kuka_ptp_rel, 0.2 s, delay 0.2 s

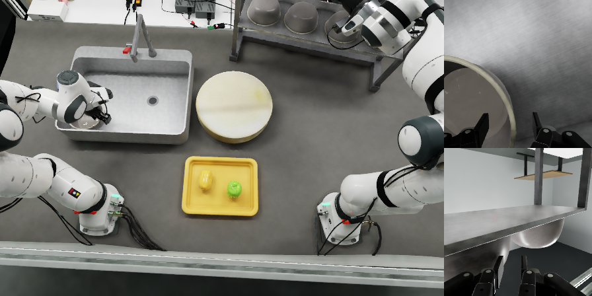R joints -8 -2 15 -113 129 143 47, 717 -346 559, 80 59 7, -59 81 0, 26. L joints -29 -11 41 -164 29 156 5, 359 578 76, 3 8 -100, -34 -94 -8, 59. Camera -190 7 1220, 35 0 -94, 4 -100 1

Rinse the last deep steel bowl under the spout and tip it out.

R: PTP_REL {A1 0.28, A2 -4.08, A3 0.61, A4 -4.08, A5 0.74, A6 0.26, A7 1.08}
L: GRIP(2.2)
